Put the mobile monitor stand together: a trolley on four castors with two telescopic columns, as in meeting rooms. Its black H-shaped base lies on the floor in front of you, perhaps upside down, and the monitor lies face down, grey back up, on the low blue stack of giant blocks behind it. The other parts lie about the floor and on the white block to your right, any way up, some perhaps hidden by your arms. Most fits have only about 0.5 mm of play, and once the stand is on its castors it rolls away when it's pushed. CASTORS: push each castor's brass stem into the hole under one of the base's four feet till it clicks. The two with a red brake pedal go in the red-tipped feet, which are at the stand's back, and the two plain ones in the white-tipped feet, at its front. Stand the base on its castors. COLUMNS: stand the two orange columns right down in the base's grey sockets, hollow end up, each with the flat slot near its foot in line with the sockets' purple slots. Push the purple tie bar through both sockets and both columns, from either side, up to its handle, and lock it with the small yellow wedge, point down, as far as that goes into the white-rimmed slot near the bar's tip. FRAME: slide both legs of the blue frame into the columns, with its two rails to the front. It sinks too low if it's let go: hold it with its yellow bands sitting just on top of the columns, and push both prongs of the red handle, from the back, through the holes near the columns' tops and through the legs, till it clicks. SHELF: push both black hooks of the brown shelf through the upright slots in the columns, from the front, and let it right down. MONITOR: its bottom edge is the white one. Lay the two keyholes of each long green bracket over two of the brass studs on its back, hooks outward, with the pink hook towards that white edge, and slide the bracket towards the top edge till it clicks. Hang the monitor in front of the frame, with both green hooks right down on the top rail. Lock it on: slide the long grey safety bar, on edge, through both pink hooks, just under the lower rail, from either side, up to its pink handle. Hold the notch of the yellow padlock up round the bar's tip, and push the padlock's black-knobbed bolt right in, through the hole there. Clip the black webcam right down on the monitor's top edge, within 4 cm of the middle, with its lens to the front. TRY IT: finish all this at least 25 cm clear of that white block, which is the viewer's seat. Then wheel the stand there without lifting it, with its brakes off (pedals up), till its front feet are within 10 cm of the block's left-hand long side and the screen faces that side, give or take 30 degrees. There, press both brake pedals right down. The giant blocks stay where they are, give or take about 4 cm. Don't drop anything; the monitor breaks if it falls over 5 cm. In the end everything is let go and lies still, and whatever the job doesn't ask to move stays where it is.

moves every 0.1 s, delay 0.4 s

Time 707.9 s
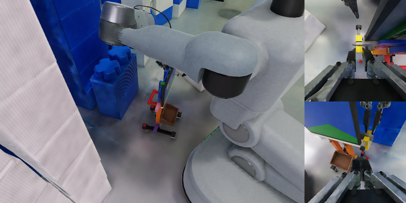C549 R539676447422559482487512598002e654562482 L524675453544589486468501405013e470572386

R494499501
R495500501
R496499500
R495499501500499501500
R495500501
R496501502
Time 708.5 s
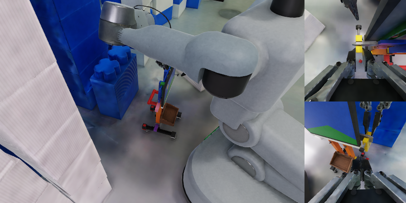C549 R538675447421559481486512598002e653562483 L524675453544589485468500405013e470571386

R496500501
R495499501
R496500501
R496500501
